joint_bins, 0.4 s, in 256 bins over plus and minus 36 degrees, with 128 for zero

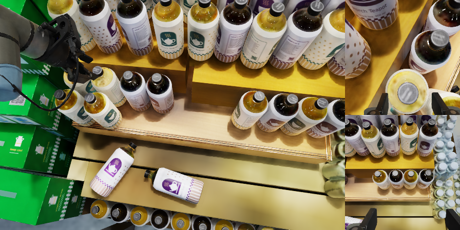R joints -74 -55 -110 -78 84 15, 380 -365 703, 48 1 -88, 0 -100 -2, 88. L joints -69 -108 -115 -43 69 80, 583 285 345, 19 -33 -92, -87 -50 0, 58. Camera 271 -47 953, 31 11 -95, 15 -99 -6

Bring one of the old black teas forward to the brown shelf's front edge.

128 128 128 128 128 128 255 128 130 129 125 128 128 170
